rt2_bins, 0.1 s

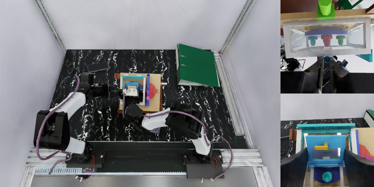R 316 60 199, 99 -5 9, -5 -100 0, 66. L 316 130 164, 40 -73 -56, 79 -3 61, 12. Camera -178 10 968, 51 1 -86, 0 -100 -1

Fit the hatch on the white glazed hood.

0 128 128 128 128 128 128 184 128 127 128 128 128 128 255
